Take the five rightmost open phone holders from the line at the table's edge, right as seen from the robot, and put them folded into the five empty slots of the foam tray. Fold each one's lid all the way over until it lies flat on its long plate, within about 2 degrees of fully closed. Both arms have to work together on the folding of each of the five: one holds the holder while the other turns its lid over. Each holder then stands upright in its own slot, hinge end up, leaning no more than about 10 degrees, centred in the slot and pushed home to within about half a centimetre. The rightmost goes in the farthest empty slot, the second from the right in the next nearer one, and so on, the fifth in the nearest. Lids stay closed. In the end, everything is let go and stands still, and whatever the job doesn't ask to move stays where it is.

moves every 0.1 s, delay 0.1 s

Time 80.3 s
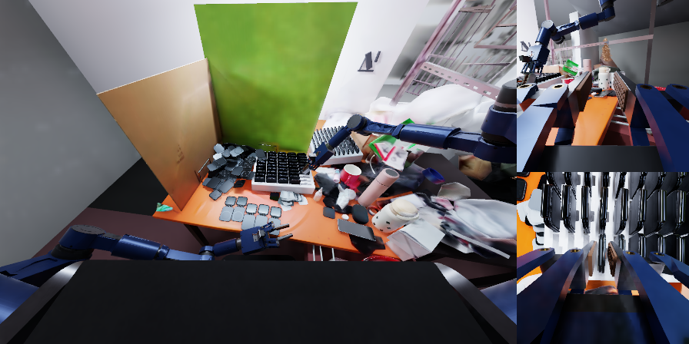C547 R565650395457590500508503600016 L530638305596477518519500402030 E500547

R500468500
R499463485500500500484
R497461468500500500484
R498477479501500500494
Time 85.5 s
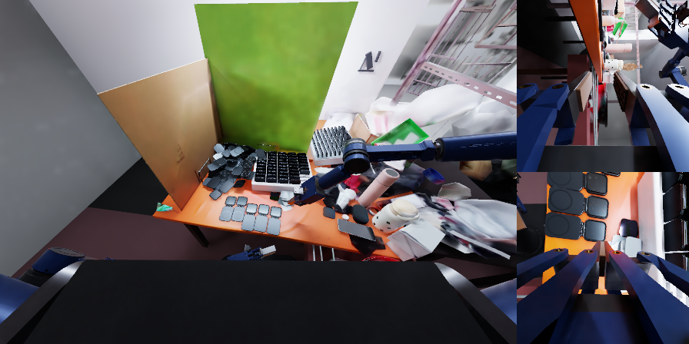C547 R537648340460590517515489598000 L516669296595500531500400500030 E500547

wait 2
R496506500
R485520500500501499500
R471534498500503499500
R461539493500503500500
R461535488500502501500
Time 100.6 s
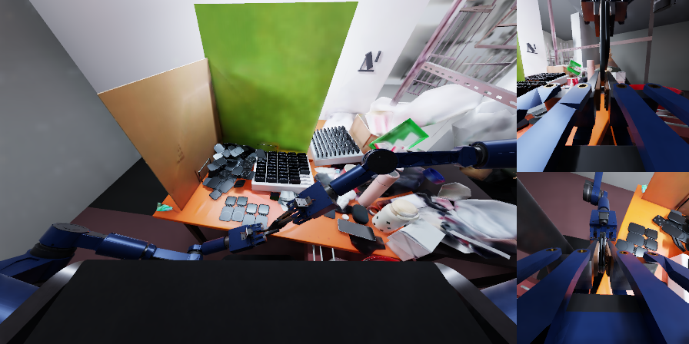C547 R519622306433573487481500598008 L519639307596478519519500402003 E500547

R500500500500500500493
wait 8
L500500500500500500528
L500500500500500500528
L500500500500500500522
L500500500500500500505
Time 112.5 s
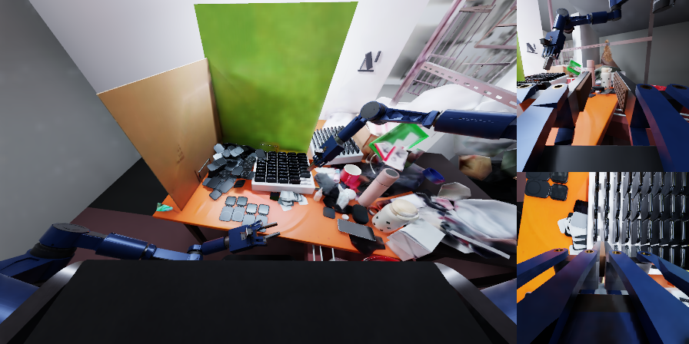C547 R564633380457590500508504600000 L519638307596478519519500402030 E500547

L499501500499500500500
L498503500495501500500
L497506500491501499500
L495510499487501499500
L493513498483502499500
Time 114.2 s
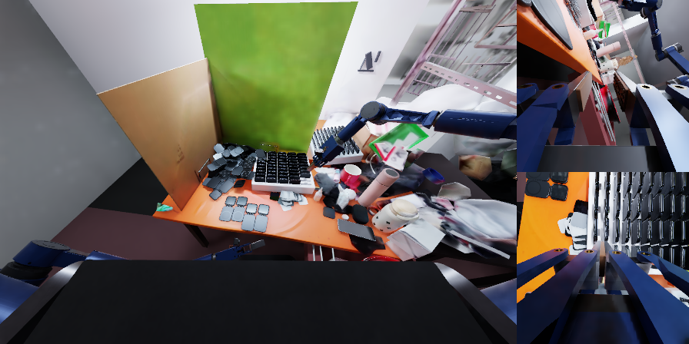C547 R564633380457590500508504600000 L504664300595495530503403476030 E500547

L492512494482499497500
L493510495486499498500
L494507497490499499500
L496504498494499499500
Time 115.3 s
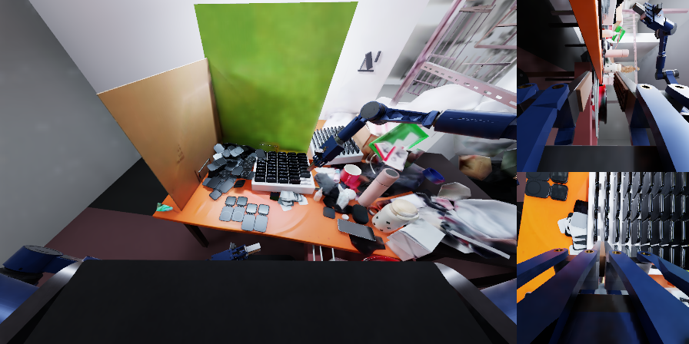C547 R563633380457590500508504600000 L501669298595500533500400500030 E500547

R488512490500501496500
R483516485500501495500
R477518480501502495500
R473519477502501495500
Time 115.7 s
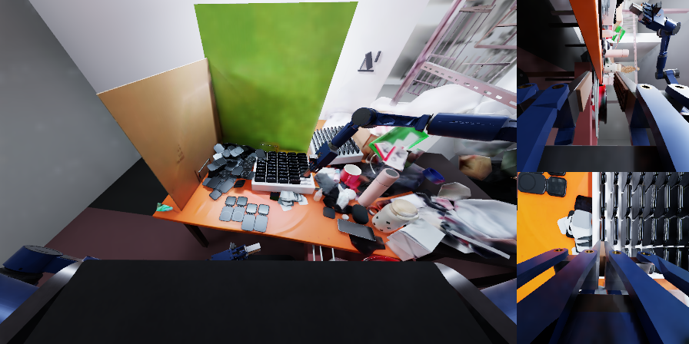C547 R557641373464593502513502599000 L501669298595500533500400500030 E500547

R469518475503501495500
R465516474505501497500
R462512471506500499500
R462509469505500501500
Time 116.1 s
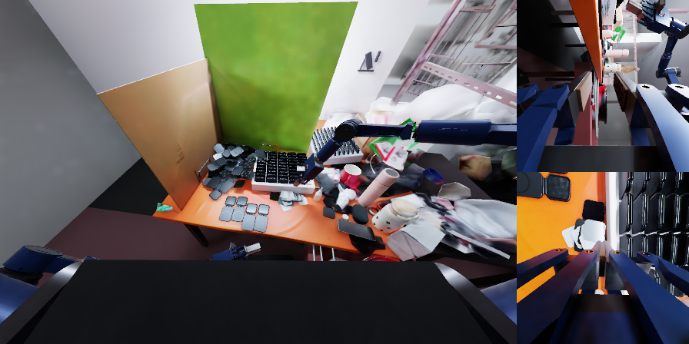C547 R543647362469595510516495599000 L501669298595500533500400500030 E500547

R461506469505499503500
R463503468504499504500
R466500470503499504500
R472498474503498504500
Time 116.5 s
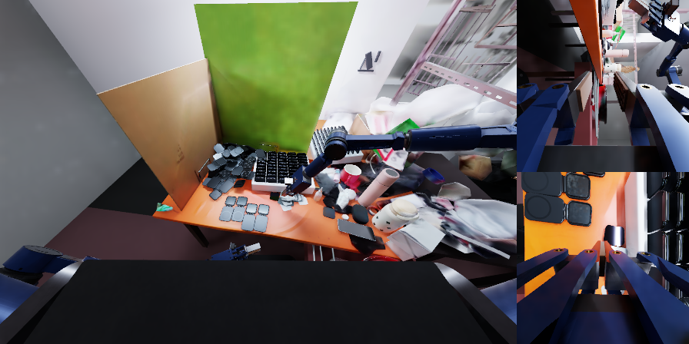C547 R527649349464592515517490598000 L501669298595500533500400500030 E500547

R479498480502498504500
R488499488
R496499495
hold
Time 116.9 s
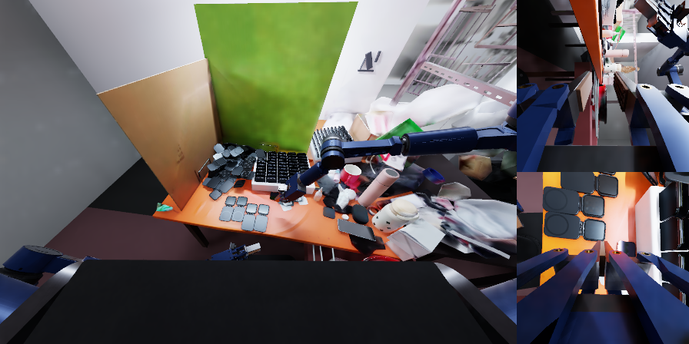C547 R521648344461590517515489598000 L501669298595500533500400500030 E500547

hold
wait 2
R495506505
R484519516500501501500
R473533523500503501500
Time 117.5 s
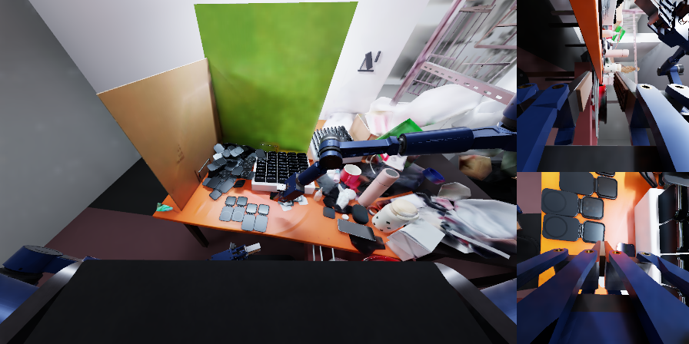C547 R518651347460590517516488598000 L501669298595500533500400500030 E500547

R468541522500503500500
R468539516500502499500
R478527508
R491510501
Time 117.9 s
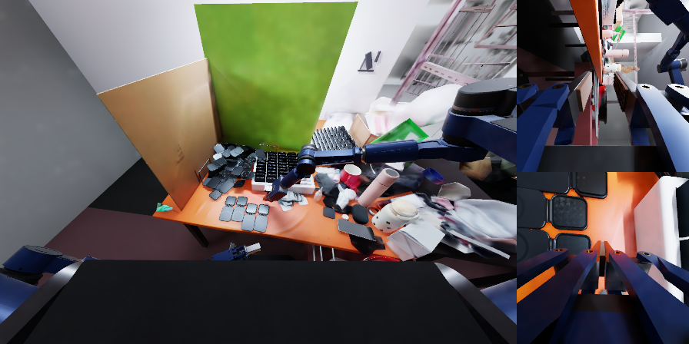C547 R505666354461590519519488597000 L500669298594500533500400500030 E500547

R498502498
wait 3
R500501501
R500502501
R501502500
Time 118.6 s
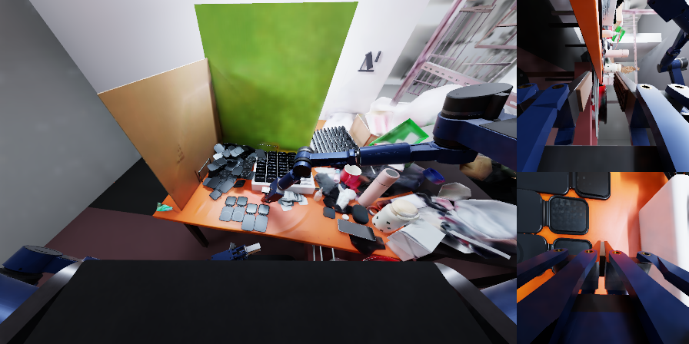C547 R505667355461590519520488597000 L501669298595500533500400500030 E500547

hold
R500502501
R501502501
R501502501
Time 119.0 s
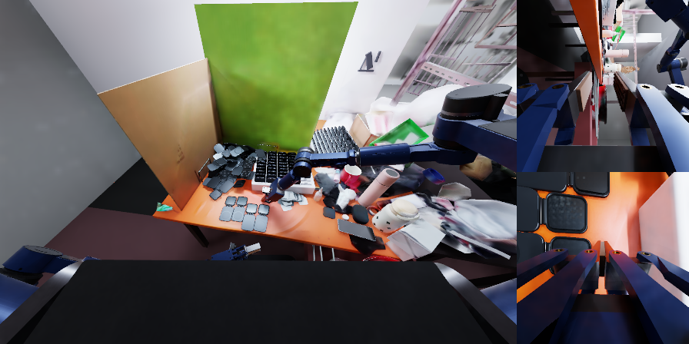C547 R506668355461590519520488597000 L501669298595500533500400500030 E500547

R500502501
R500502500
hold
R500501500
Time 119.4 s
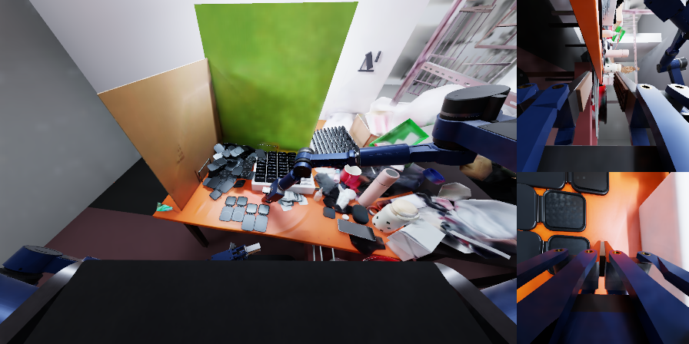C547 R506668355461590519520488597000 L501669298595500533500400500030 E500547

R500502500
R500502500
hold
R500502500
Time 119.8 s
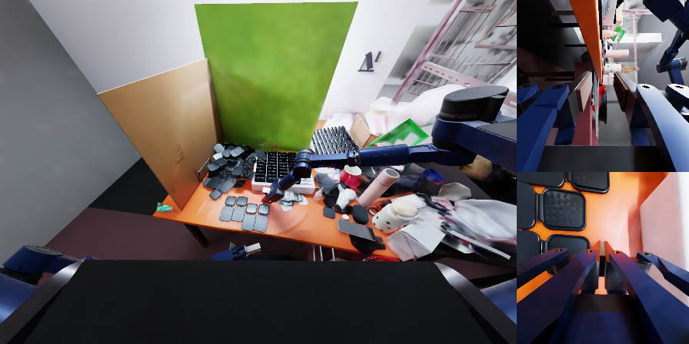C547 R506669356461590519520488597000 L501669298595500533500400500030 E500547

R500502500
R500500500
hold
R500499500
R500498500
R500499500
R499500495
R498500489
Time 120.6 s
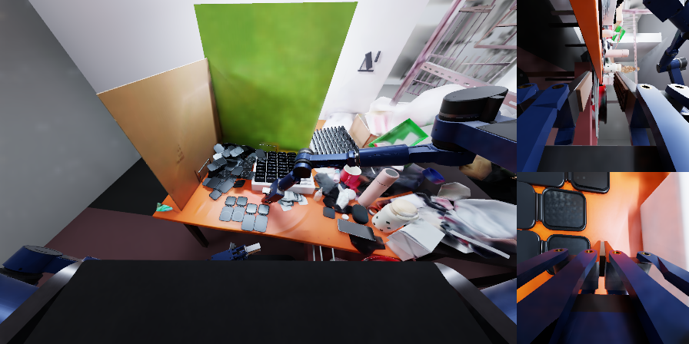C547 R506669354461590519520488597000 L501669298595500533500400500030 E500547

R498500488
R498500489
R498500488
R497500488
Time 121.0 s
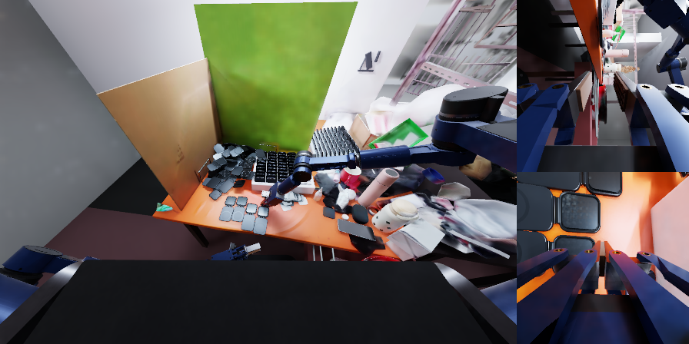C547 R504669349461590519520488597000 L501669298595500533500400500030 E500547

R497500488
R497500488
R498500488
R498500488
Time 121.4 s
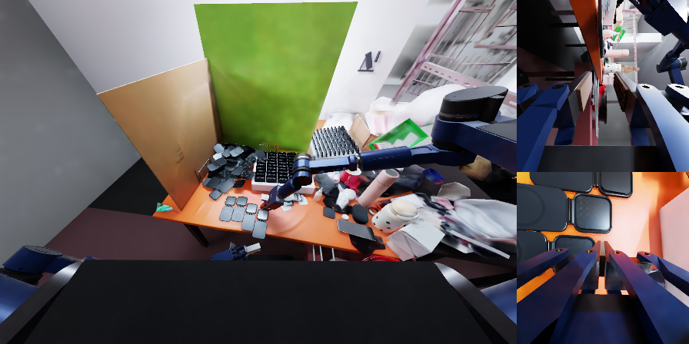C547 R504669344461590519520488597000 L501669298595500533500400500030 E500547

R497500488
R497500488
R499494494
R500488500
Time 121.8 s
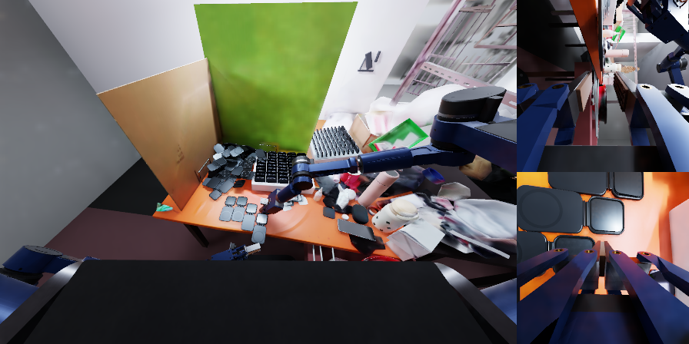C547 R503668339461590519519488597000 L501669298595500533500400500030 E500547

R511479498
R524471495500498500500
R528468495
R528469495500499500500
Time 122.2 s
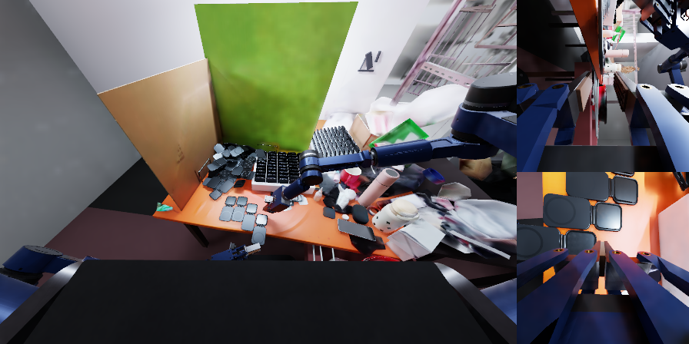C547 R510657337461590518517489598000 L500669298595500533500400500030 E500547

R528469496500498501500
R528469496500498501500
R516483499
R504495501
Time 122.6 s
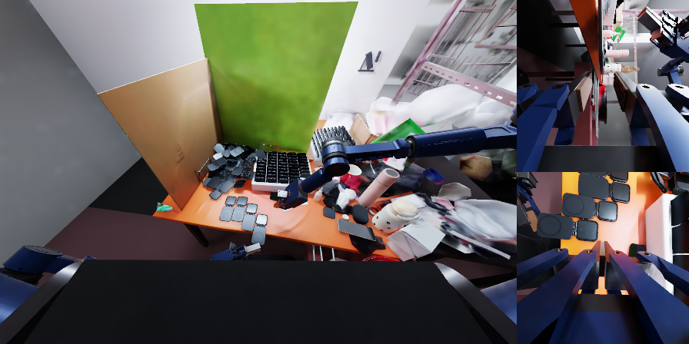C547 R521645336459590517515489598000 L501669298595500533500400500030 E500547

hold
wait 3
R499495500500499501538 L502500504
R497489499499497502538 L503500508500499500500
R498492499499498502530 L502500506
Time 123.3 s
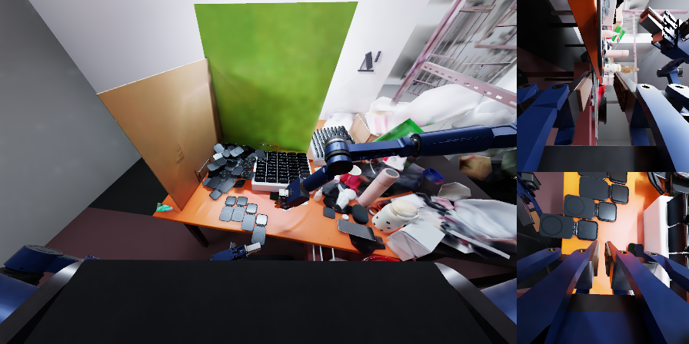C547 R520643334458590514512490599027 L501668300594500533499400501030 E500547

R498491499500498502511 L503500506500499500500
R497488499499497502500 L504500509500498500500
R498492500 L503500506
R498492499499498502500 L501500502501500500471
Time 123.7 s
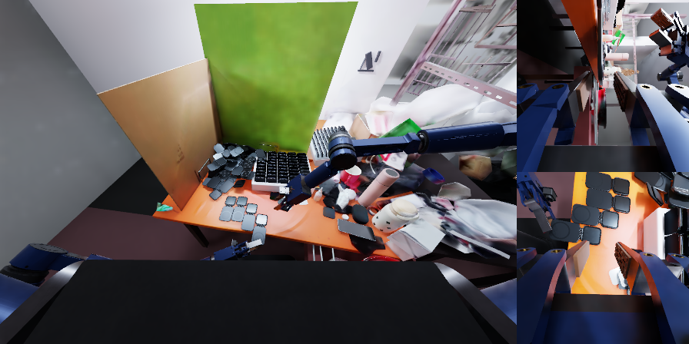C547 R519639334455589512510491599037 L502668302594500535499400501030 E500547

R496488498499497503500 L500500500501500500471
R498492500 L500500500500500500483
R498492499500498502500
R497488498499497503500
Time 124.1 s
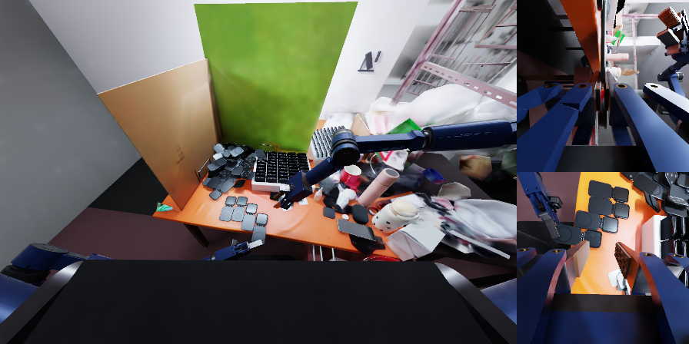C547 R518635333452587509506492600037 L502669302594500535499400500003 E500547

R499492500
R498492500499498502500
R496488498499496503500
R498492500
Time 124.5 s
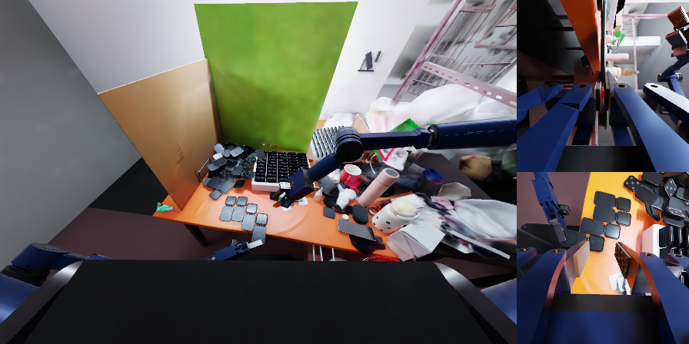C547 R516631332448585505501495600037 L502669302594500535499400500003 E500547

R498491500499499502500 L501495499
R497487498499497503500 L503490499
R497486498499496503500 L502488501508500502498
R496486499499497503500 L501488503516499503498
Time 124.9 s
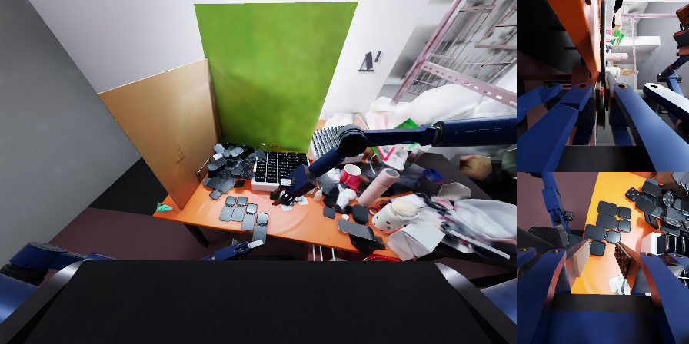C547 R515626331445583502497496600037 L503665302594499535501400494003 E500547

R496486499499497503500 L502489503517499502498
R496486498499497503500 L502490502517500503498
R496486498498497503500 L501489502518500503498
R497486498498496503500 L501489503518499502498
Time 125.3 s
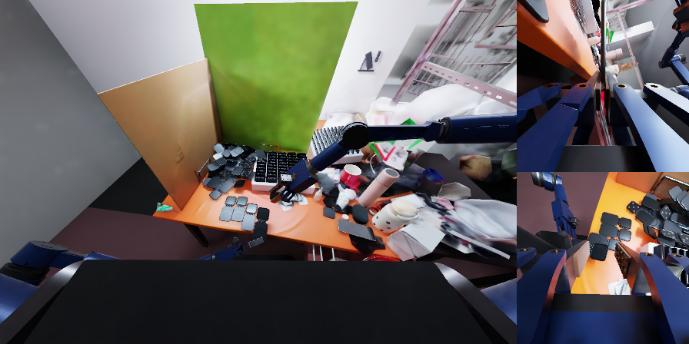C547 R513620330441580497492498600037 L504660303593493535505406467003 E500547

R496486499499497503500 L502489502518499503498
R496486499499497503500 L502489502517500503498
R496485498499496503500 L502488502517500503498
R496486499499497503500 L502489502518499503498
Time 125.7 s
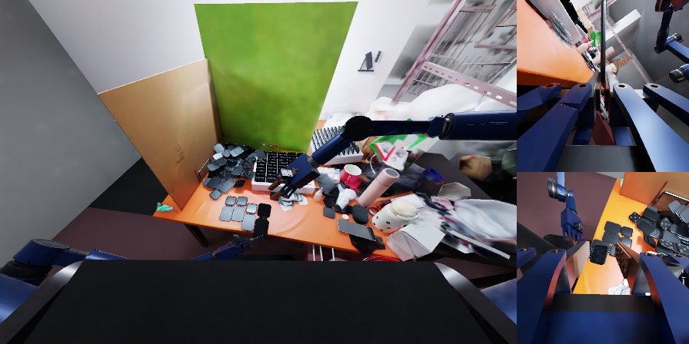C547 R511613329437578492487499599037 L504656305594488533510419443003 E500547

R496486499499497503500 L502489502518499502498
R497486498499497503500 L502488502518500503498
R497486498498496503500 L502489503517500503498
R496486498498496503500 L501489503517500503498
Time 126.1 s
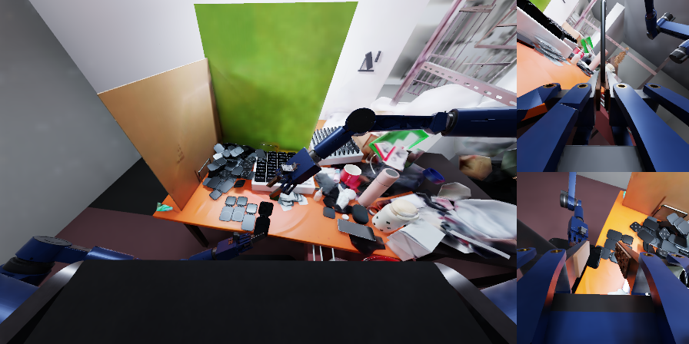C547 R510607329434574487481501598037 L505650306594483530514438423003 E500547

R497492499 L501489502518499503498
R499498501 L501489502518499503498
L502489502518500503498
L502488503518500502498
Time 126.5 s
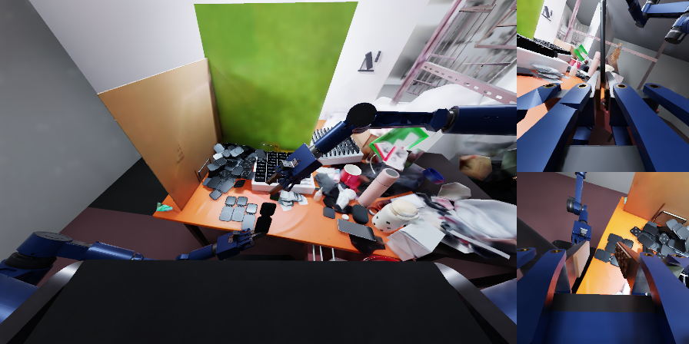C547 R509605329433573486480501598037 L506645307595480526517463409003 E500547

L501489503518500503498
L501489502517499503498
R500504495 L501490502515499502498
R500507490 L501492501512500502498
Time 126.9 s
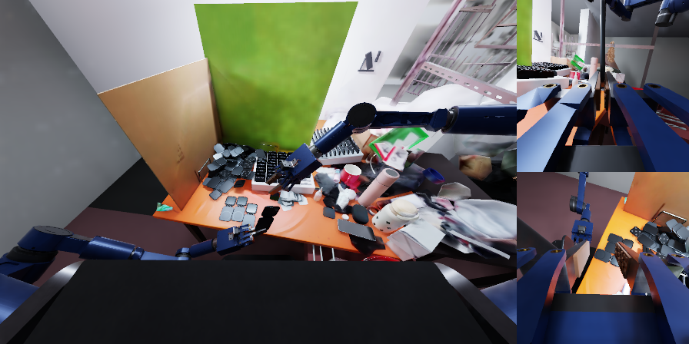C547 R509605328433573486480501598037 L506641307595478521519489402003 E500547

R500508489 L501493502511500502498
R500505493 L501496501507500501498
R500504493
R500505489
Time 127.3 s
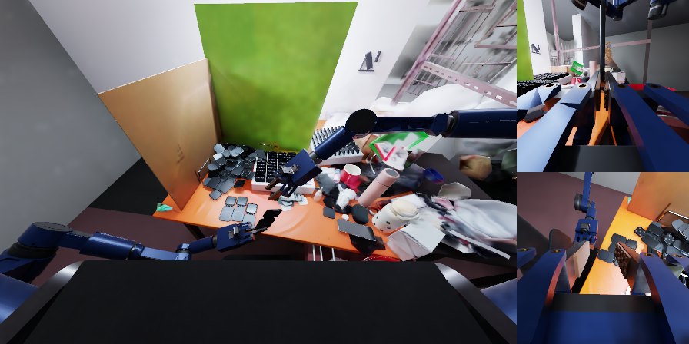C547 R509608324433573485479501598037 L507639308596477519519499402003 E500547

R501505487
R502505488
R501505489
R501504489
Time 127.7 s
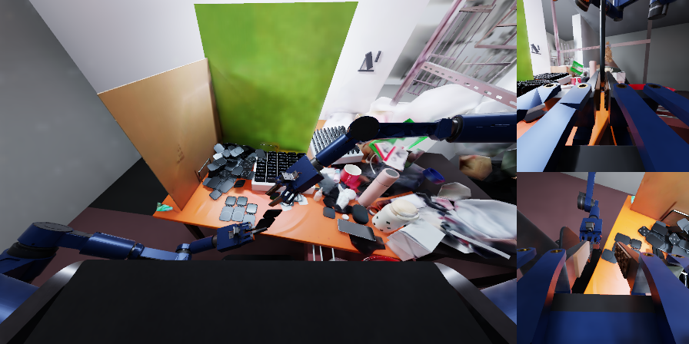C547 R509610319433573485479501598037 L507639308596477519519500402003 E500547

R501503487
R501503487
R502504488
R502505488
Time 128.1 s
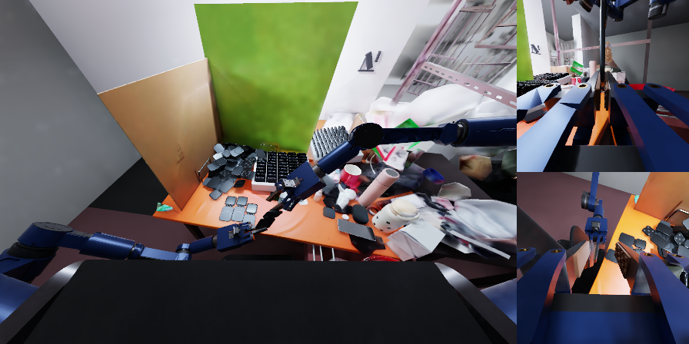C547 R510611313433573485479501598037 L507639308596477519519500402003 E500547

R501506489
R500504493
R499504495
R499506494
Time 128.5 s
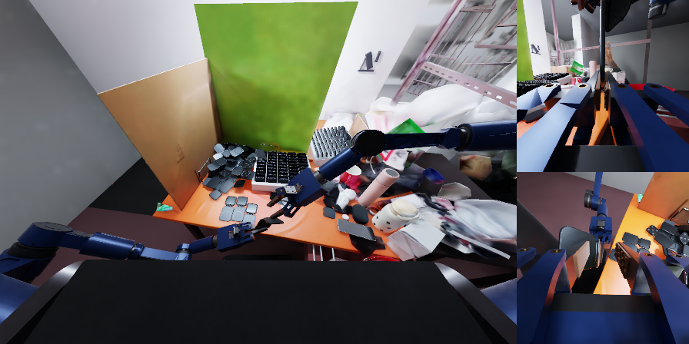C547 R510613310433573486480501598037 L507639308596477519519500402003 E500547

R500506494
R499506495
R498506496
R499506497
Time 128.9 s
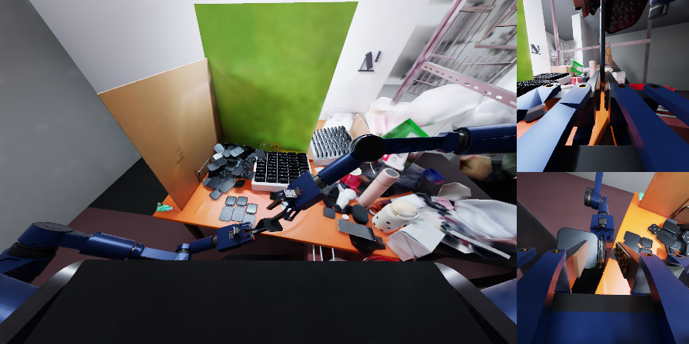C547 R510616308433573486480501598037 L507639308596477519519500402003 E500547

R499505498
R499505498
R499505498
R499504499
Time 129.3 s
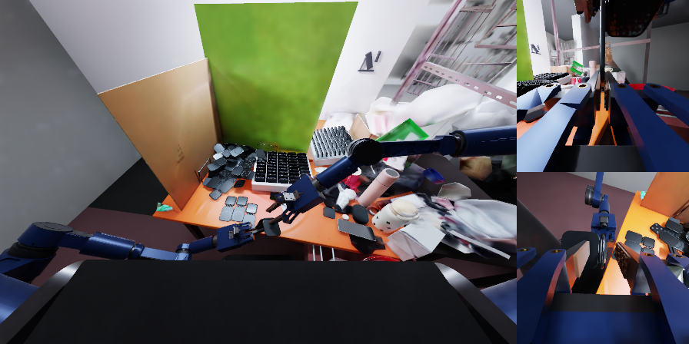C547 R509618307433573486480501598037 L507639308596477519519500402003 E500547

R499504499
R499504499
R499503499
R499502499
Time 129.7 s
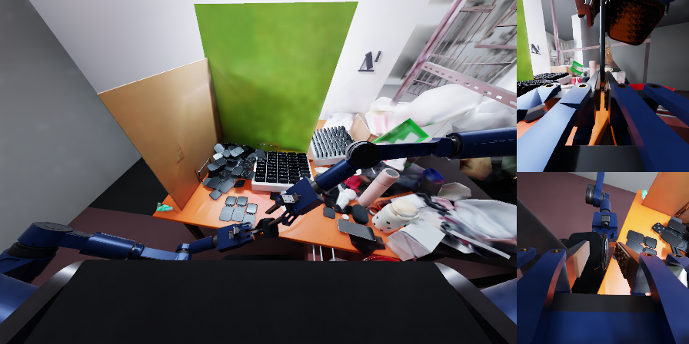C547 R509620306433573485480501598037 L507639308596477519519500402003 E500547

R499502500
R499503500
R500503500
R500502500
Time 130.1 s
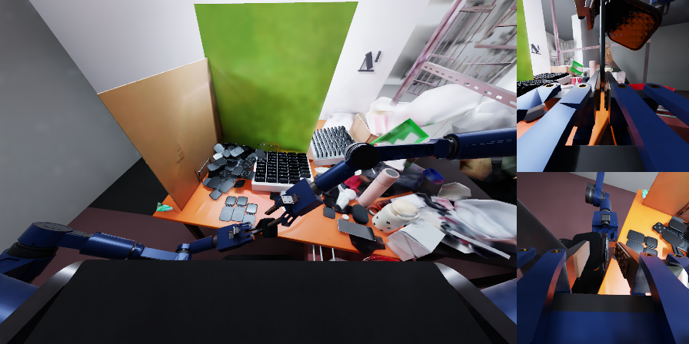C547 R509621306433573485480501598037 L507639308596477519519500402003 E500547

R499502500
R499502500
R499502499
R499503499
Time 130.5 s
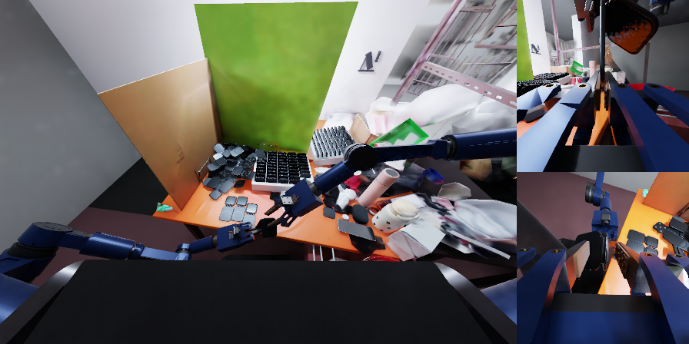C547 R508621306433573486480501598037 L507639308596477519519500402003 E500547

R500503500
R500502500
R499502500
hold
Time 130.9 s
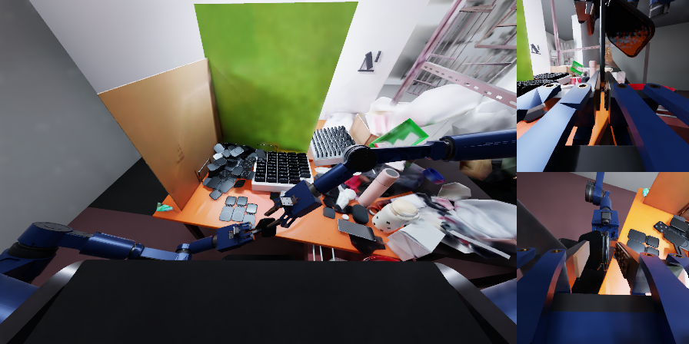C547 R508623306433573485480501598037 L507639308596477519519500402003 E500547

R500501500500500500464
R500500500500500500464
R500500500500500500476
R500500500500500500494
